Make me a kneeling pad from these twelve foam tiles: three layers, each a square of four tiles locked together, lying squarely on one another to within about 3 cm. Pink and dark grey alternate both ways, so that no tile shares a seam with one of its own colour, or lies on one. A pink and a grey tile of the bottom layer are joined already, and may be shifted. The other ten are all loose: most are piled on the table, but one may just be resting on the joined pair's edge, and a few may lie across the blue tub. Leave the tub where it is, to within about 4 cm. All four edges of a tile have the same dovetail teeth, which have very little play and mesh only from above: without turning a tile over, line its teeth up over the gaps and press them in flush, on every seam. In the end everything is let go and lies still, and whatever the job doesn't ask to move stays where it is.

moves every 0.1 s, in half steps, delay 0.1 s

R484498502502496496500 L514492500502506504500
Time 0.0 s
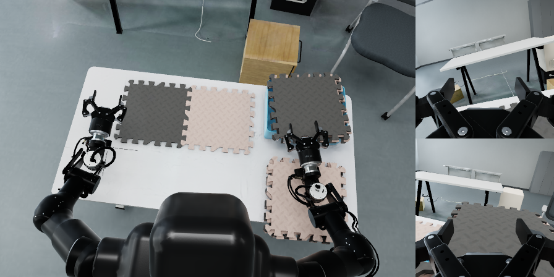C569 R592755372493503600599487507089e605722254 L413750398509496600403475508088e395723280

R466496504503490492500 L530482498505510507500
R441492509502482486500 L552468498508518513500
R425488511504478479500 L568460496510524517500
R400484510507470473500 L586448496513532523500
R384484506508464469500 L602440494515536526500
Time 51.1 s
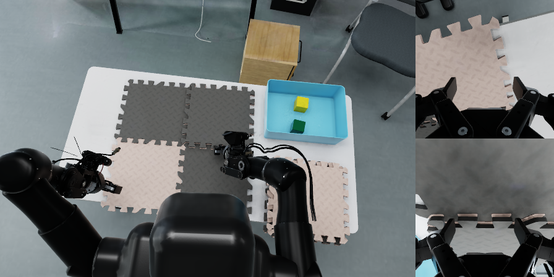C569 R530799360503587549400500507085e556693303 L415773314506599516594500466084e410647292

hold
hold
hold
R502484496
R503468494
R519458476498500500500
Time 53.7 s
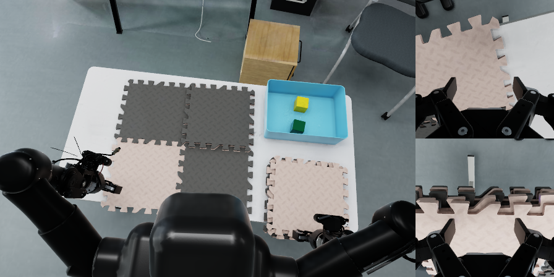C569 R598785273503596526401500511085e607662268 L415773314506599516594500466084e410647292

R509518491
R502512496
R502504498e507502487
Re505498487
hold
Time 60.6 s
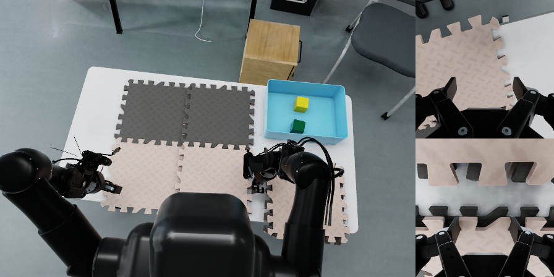C569 R547796325478597501493500400073e566675301 L415773314506599516594500466084e410647292

R504506502
R510506503
R510506503
R506506503
R502508504
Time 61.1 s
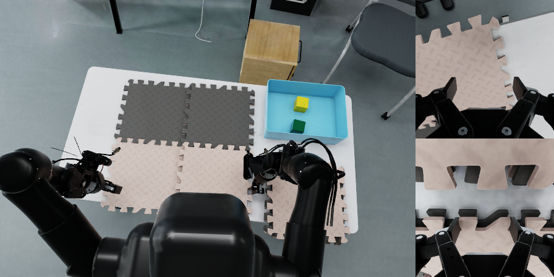C569 R547797325477597501493500400073e567677301 L415773314506599516594500466084e410647292

R498512504
R494514501
R494510501
R498504500e512506499
R500500502500500500514e516504498
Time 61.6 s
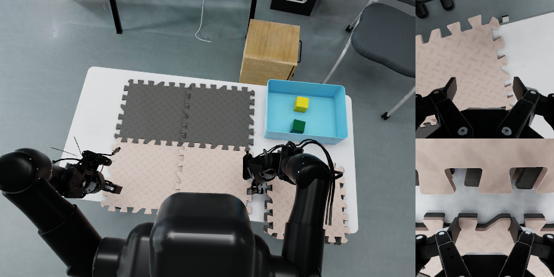C569 R547800325478597501493500400073e567679301 L415773314506599516594500466084e410647292

R500498502500502502513
R500500502500500500509
hold
hold
hold
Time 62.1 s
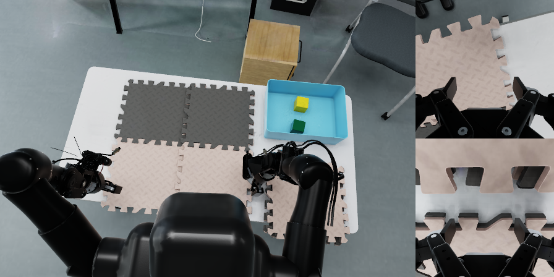C569 R547800325477597501493500400085e569679301 L415773314506599516594500466084e410647292

hold
R500484500
R502468500
R516448498
R530438494
R565448488502500496500
R595462483501500492500
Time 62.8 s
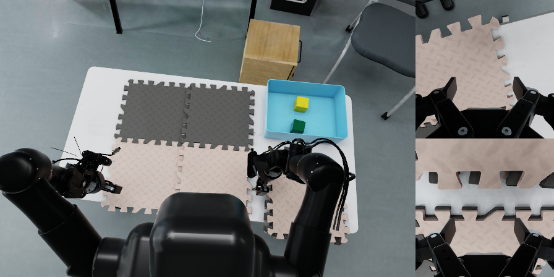C569 R552790324478598501494500400085e572670298 L415773314506599516594500466084e410647292

R614478476499502492500
R618488476501502492500
R622496473499502492500
R620498476499502492500
R622500477501502490500
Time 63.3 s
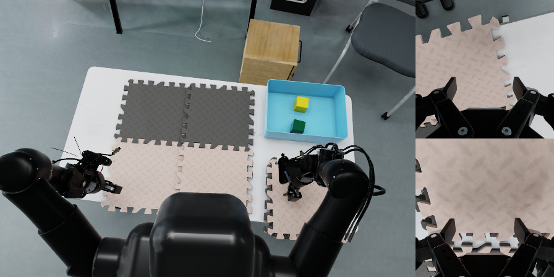C569 R581785318486599501495500400085e583665292 L415773314506599516594500466084e410647292

R622500473501502492500
R622500473499500492500
R624502473499502490500
R616502476501502490500
R610502475499500492500
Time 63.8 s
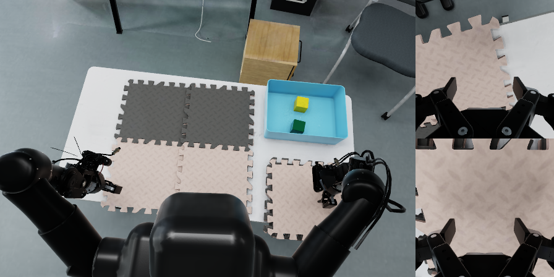C569 R612786312494600501495501400085e593669287 L415773314506599516594500466084e410647292

R594504479499500494500
R584506480499502494500
R564510482499502494500
R551514488
R528518495
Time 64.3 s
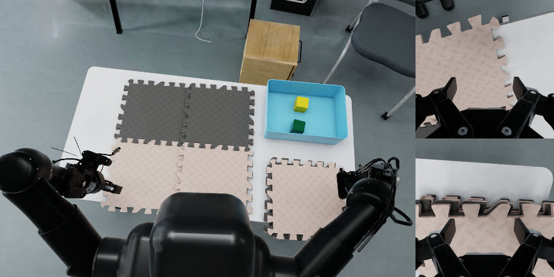C569 R634787307500600500495500400085e600676284 L415773314506599516594500466084e410647292

R514518496
R502512498
R498504500
hold
R498500504
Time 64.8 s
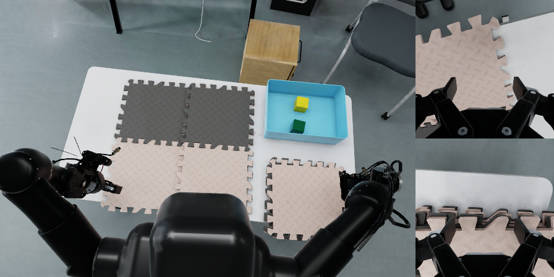C569 R637790306500600500494500400085e601681283 L415773314506599516594500466084e410647292

R498500504
hold
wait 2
R498508500
R496516500
R498516500
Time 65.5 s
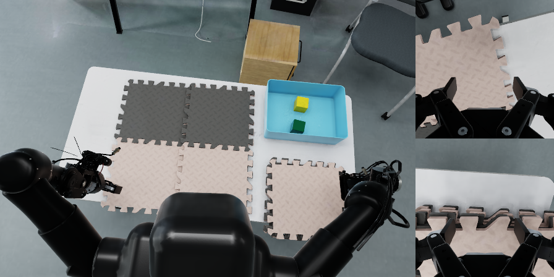C569 R636791306500600500494500400085e601681283 L415773314506599516594500466084e410647292

R500512502
R502508502
R502506502
R502502500500498498476
R500500500500498498476e509496491
